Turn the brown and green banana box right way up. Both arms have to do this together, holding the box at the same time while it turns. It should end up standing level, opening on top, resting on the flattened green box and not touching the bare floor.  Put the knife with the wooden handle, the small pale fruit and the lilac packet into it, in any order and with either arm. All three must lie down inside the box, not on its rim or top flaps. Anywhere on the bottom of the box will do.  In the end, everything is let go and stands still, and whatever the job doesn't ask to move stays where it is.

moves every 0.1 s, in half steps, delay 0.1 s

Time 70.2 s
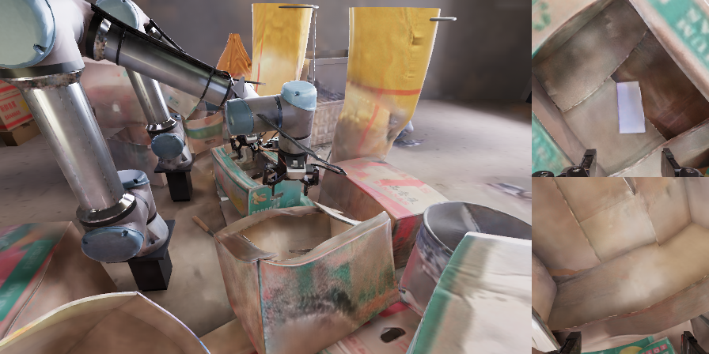C532 R518613405499598520400499499088 L477638511500600500598500480060

L490482497
L496492498
hold
hold
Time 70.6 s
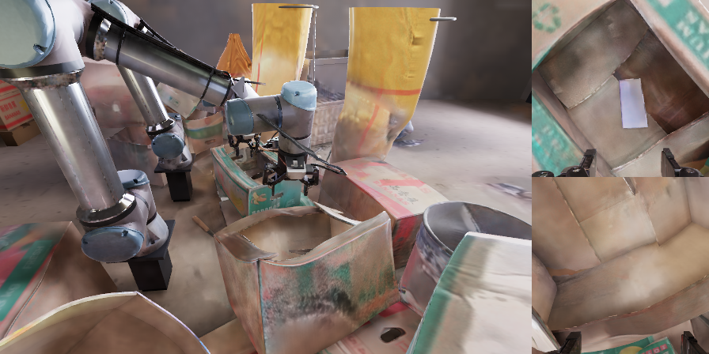C532 R518613405499598520400499499088 L476636510500600500598500479060

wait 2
L499500496
L493500479500496500500
L485500458500492500500
L472500430500486500500
L460502404500480502500
L444502384500476502500
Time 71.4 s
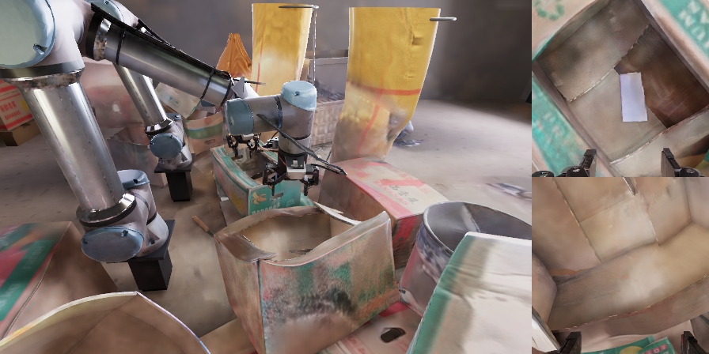C532 R518613405499598520400499499088 L475635504501600500598499483060

L429502370500472502500
L416502363500470500500
L404502363500468500500
L395502368500468500500
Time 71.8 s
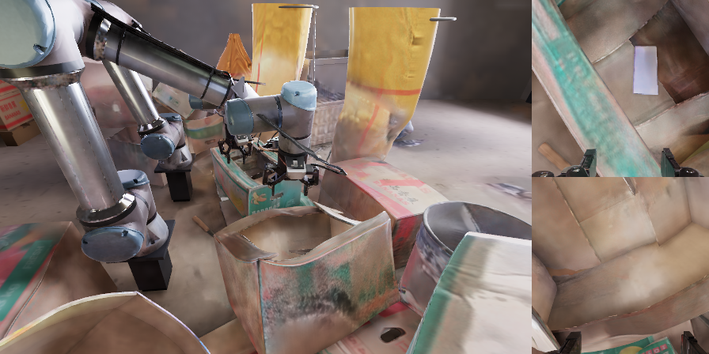C532 R518613405499598520400499499088 L466635489500600500600500494060

L392502380500468500500
L392504394502470500500
L400504411502474500500
L414504431502478502500
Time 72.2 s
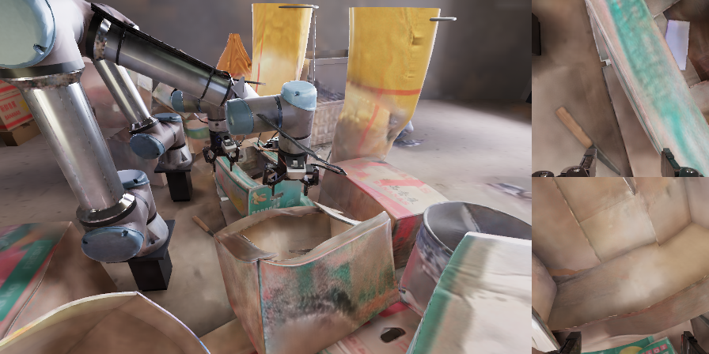C532 R518613405499598520400499499088 L454635474500600500600500507060

L435504452500484502500
L457502471500490500500
L474502483
L485502492
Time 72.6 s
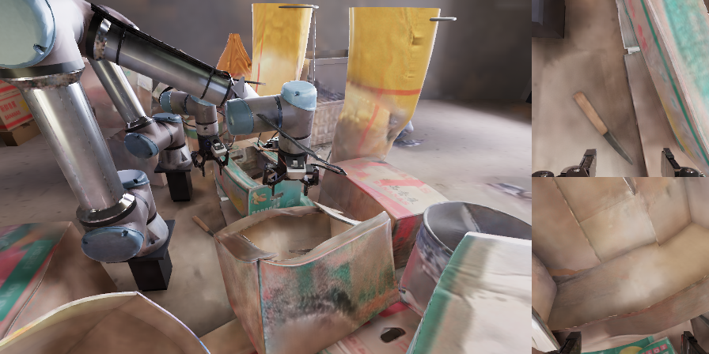C532 R518613405499598520400499499088 L447635468500600500599500513060

L490502497
L494502499
L496502500
hold
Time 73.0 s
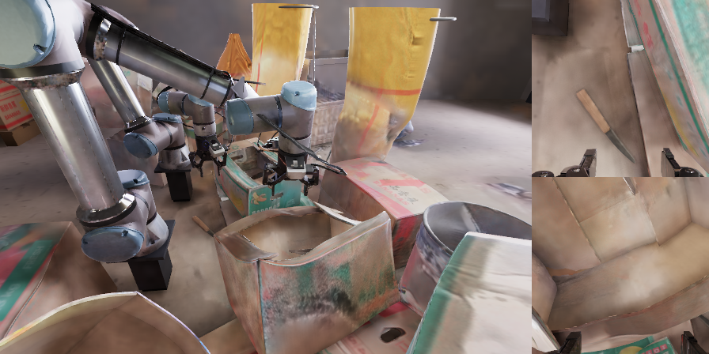C532 R518613405499598520400499499088 L446635468500600500599500514060

hold
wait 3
L502504500
L506514497500496502500
L511528491500492502500
